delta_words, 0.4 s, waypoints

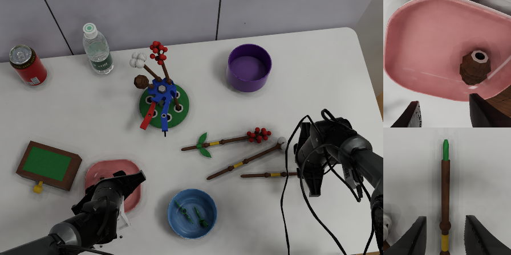R 256 957 262, -1 100 -1, 3 -1 -100, 30. L -178 941 222, -9 85 51, -89 16 -43, 41. Camera 1018, 0 94 35, 100 0 0

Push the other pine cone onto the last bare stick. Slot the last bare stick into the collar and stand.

R right 4 up 1 near 2 tipaway 0 open 1 L left 15 down 9 near 15 tipnear 2 cw 6 tipleft 6 close 1
